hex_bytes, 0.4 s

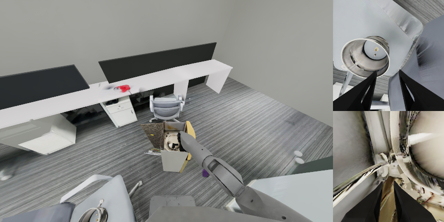R 165 960 342, 15 93 -33, 12 31 94, 26. L -628 1010 -186, 0 100 -2, -60 -2 -80, 53. Base. Camera 1684, 0 73 69, 100 0 0

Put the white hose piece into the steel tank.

7F580285F7F57ED802B79800800800800800800665800800800
